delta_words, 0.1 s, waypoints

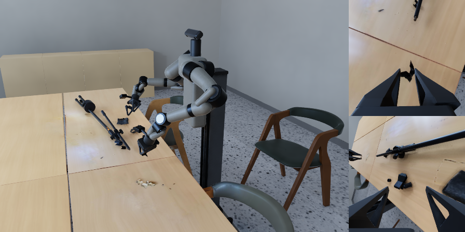R -304 715 2032, -18 68 -71, -54 54 65, 87. L -163 739 1467, -36 86 37, 73 1 68, 33. Base. Camera 832, 0 34 94, 100 0 0

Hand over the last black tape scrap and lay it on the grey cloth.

R right 16 up 5 near 39 tipnear 7 ccw 1 tipright 4 open 1 L left 3 up 12 away 31 tipaway 5 cw 3 tipleft 5 close 3 B500500500
